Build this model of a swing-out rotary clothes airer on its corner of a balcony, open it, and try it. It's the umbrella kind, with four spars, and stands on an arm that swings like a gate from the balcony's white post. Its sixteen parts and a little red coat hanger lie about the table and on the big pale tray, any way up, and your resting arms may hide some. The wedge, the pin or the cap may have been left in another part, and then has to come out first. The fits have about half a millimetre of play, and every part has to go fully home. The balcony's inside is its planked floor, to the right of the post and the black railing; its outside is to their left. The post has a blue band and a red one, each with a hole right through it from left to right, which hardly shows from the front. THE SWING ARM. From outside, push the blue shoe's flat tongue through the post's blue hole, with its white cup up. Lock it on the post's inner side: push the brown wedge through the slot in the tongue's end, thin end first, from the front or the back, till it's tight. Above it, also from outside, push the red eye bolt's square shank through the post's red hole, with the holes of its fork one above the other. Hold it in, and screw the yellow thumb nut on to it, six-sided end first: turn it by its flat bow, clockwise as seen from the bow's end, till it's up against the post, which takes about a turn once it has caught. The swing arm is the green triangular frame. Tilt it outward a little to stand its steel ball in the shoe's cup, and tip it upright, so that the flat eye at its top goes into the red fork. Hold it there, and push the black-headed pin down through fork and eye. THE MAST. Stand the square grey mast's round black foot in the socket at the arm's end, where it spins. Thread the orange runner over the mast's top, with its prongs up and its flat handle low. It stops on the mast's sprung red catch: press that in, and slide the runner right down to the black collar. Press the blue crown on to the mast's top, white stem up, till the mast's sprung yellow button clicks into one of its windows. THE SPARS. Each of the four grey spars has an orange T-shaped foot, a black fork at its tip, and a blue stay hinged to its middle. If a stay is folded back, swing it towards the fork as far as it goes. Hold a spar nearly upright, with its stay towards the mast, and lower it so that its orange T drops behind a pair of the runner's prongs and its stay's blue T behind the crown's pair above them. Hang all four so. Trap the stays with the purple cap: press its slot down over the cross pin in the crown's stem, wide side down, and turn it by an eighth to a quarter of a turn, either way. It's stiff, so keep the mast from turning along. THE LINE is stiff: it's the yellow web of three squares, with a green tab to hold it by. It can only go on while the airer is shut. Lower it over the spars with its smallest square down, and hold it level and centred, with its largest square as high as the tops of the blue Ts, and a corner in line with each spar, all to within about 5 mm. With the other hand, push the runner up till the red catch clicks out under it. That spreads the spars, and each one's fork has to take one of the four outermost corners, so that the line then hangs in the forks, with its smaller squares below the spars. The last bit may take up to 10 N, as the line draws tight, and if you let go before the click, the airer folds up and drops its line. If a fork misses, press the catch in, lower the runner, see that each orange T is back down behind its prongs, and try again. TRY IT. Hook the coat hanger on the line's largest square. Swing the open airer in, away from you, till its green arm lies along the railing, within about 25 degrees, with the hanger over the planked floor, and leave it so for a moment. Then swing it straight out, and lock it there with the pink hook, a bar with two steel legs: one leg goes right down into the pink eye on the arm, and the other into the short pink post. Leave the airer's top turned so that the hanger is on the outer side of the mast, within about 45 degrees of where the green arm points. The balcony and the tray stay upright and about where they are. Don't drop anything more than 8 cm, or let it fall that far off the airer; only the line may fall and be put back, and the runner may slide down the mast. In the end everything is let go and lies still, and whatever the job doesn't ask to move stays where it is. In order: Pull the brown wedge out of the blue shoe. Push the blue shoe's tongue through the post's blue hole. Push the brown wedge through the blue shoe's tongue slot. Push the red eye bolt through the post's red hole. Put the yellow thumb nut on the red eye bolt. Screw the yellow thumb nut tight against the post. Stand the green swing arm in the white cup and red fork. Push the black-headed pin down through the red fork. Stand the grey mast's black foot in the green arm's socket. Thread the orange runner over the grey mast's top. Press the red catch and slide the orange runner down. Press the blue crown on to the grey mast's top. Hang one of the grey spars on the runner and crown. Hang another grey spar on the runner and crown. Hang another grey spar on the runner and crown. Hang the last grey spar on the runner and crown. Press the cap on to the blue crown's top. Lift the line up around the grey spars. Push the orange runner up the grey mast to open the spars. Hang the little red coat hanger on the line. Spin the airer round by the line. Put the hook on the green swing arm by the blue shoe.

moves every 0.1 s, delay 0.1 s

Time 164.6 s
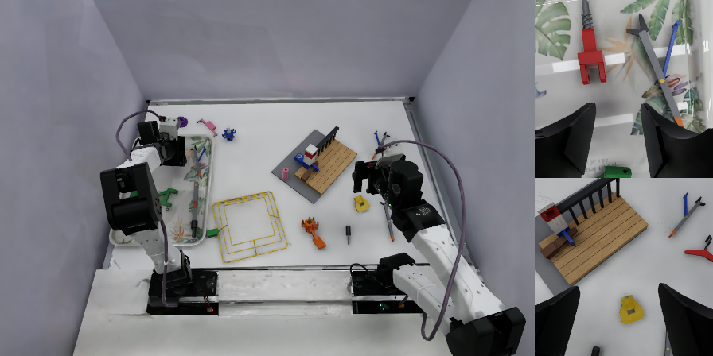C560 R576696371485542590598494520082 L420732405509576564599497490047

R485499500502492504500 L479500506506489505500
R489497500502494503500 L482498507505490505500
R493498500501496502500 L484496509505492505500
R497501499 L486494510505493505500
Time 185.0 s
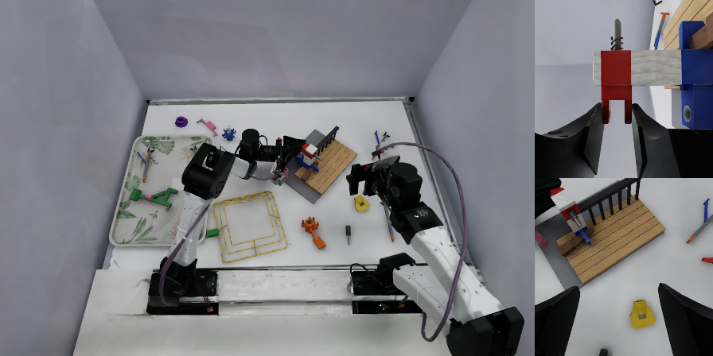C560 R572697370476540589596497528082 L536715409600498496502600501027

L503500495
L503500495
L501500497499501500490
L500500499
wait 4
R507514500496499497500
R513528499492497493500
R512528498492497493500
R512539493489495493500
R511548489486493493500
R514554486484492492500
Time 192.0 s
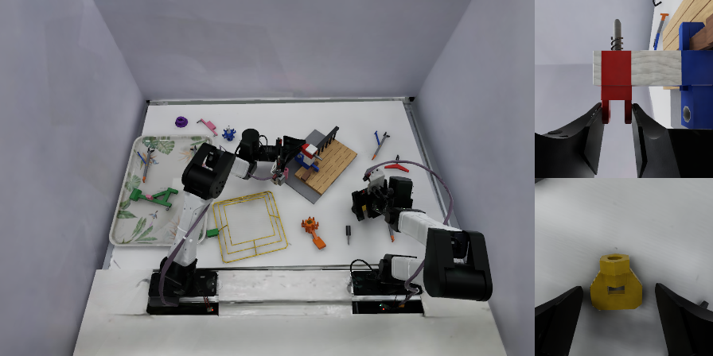C560 R584741365470570565590497544076 L536715409600498496502600500027

R500500500500499501460
R500500499500499501460
R499500499500499501460
R499500500500499501460
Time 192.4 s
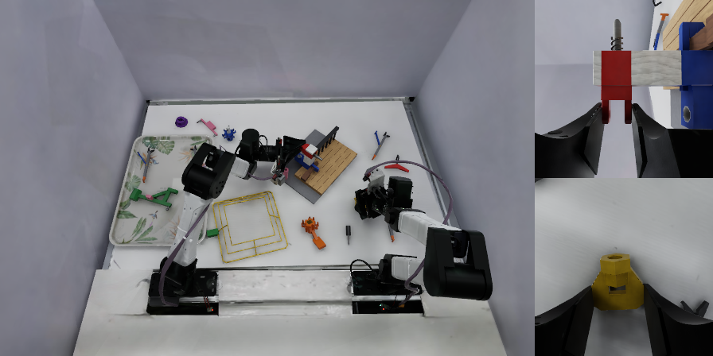C560 R584742365470570565590498544050 L536715409600498496502600500027

R499500500500499500460
R499499500500499500460
R499500500
R500500499
hold
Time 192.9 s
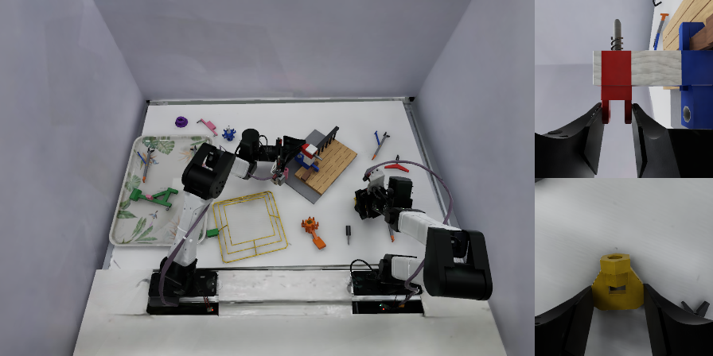C560 R584742365470570565590498544050 L536715409600498496502600500027

hold
hold
hold
R500481503502500500490
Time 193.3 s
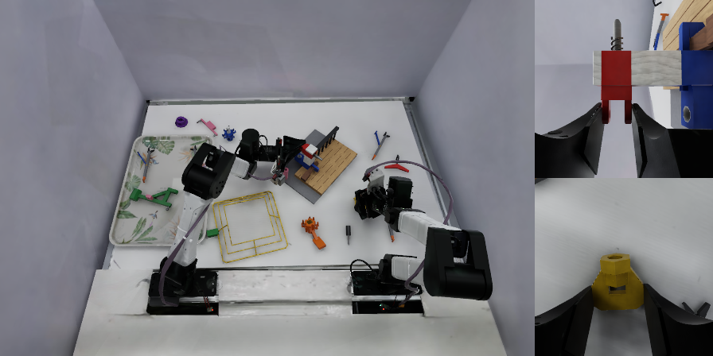C560 R584742365469570565589498545050 L536715409600498496502600500027

R500462506504500500490
R493449514500496498490
R485442525497491497490
R477455527491487495490
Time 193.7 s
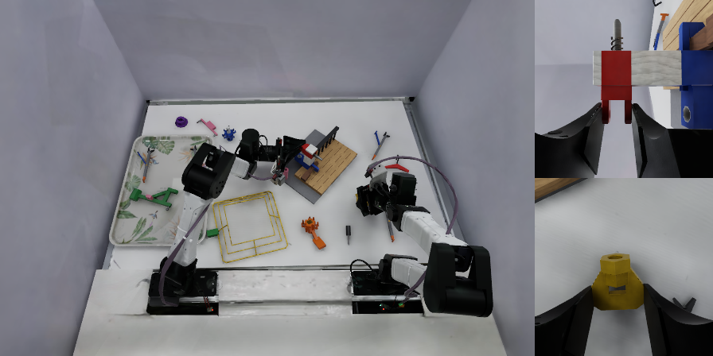C560 R583732368469568566589496546050 L536715409600498496502600500027

R472472520486485494490
R476487510484487493490
R475486511486487492490
R474482514489487491490
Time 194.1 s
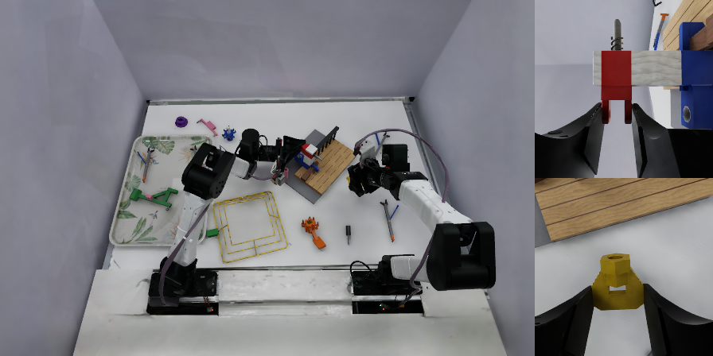C560 R574722376461575554580498560050 L536715409600498496502600500027

R475482514491487491490
R476485513492489492490
R480489510493492492490
R481492509494494493490
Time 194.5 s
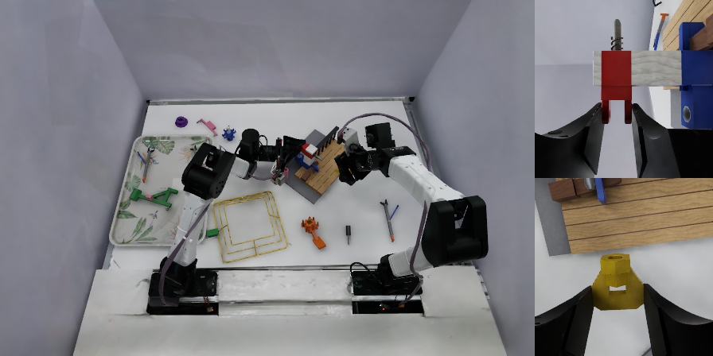C560 R565717382459581542571499571050 L536715409600498496502600500027

R484492509496495494490
R491493506498497495490
R494494507499499496490
R494495507499500496490
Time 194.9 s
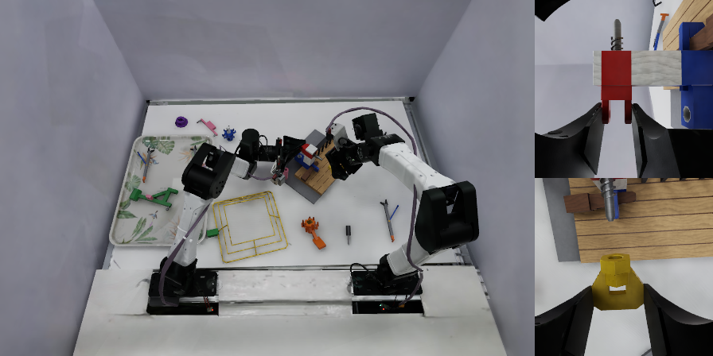C560 R560717384459584535566500575050 L536715409600498496502600500027

R493495509500500497490
R492496509
R493495509
R492494510500502498490
